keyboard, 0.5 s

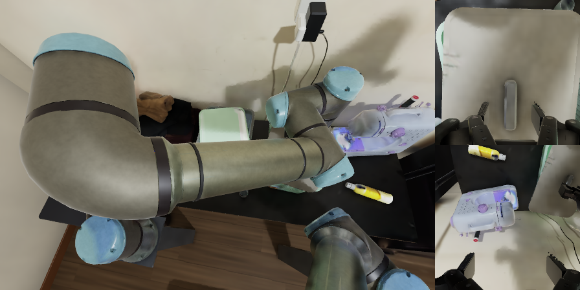R 469 318 232, 8 88 48, -98 -1 18, 88. L 241 643 291, 0 100 0, -93 0 36, 57. Camera 835, -7 91 42, 100 8 0

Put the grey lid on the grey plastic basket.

L> f24 w1 x47
